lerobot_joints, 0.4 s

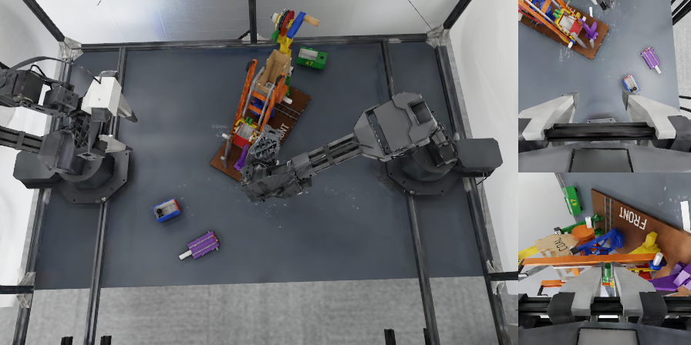R joints 13 35 -9 -47 95 -130, 37 -27 129, 79 -19 -58, -50 32 -80, 9. L joints -5 -50 34 3 76 -2, -15 266 299, -3 -50 -86, -100 7 0, 61. Camera -319 -13 968, 30 1 -95, -2 -100 -1
{"right_j1.pos": 13.4, "right_j2.pos": 34.8, "right_j3.pos": -9.3, "right_j4.pos": -47.0, "right_j5.pos": 95.4, "right_j6.pos": -130.2, "right_grip.pos": 14, "left_j1.pos": -5.3, "left_j2.pos": -49.8, "left_j3.pos": 34.0, "left_j4.pos": 3.2, "left_j5.pos": 75.9, "left_j6.pos": -2.1, "left_grip.pos": 98}

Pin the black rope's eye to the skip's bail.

{"right_j1.pos": 12.4, "right_j2.pos": 34.6, "right_j3.pos": -7.6, "right_j4.pos": -48.7, "right_j5.pos": 94.5, "right_j6.pos": -130.0, "right_grip.pos": 0, "left_j1.pos": -5.3, "left_j2.pos": -49.8, "left_j3.pos": 34.0, "left_j4.pos": 3.2, "left_j5.pos": 75.9, "left_j6.pos": -2.1, "left_grip.pos": 100}
